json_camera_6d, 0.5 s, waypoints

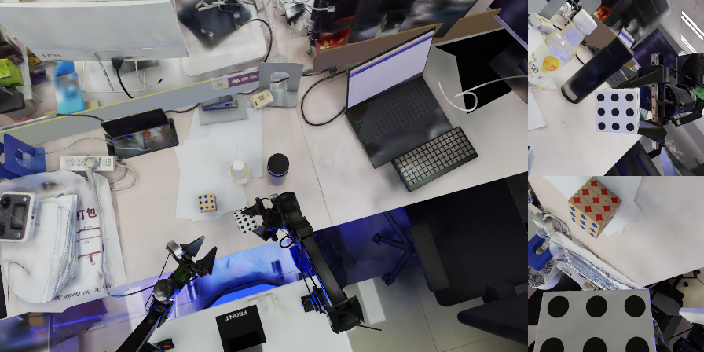R -54 142 1275, -83 4 56, 33 84 43, 57. L -178 216 1244, 62 -76 19, 55 25 -80, 88. Camera 1444, 0 -20 -98
{"right": {"position": [-0.054, 0.142, 1.275], "rotation": [0.454, -0.544, 0.705, 0.333, 0.838, 0.432], "gripper": 0.057}, "left": {"position": [-0.178, 0.216, 1.244], "rotation": [-0.559, -0.605, -0.568, 0.548, 0.245, -0.800], "gripper": 0.088}}

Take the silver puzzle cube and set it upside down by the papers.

{"right": {"position": [-0.099, 0.147, 1.257], "rotation": [0.349, -0.477, 0.807, 0.229, 0.878, 0.420], "gripper": 0.016}, "left": {"position": [-0.175, 0.215, 1.239], "rotation": [-0.570, -0.597, -0.565, 0.535, 0.252, -0.806], "gripper": 0.088}}
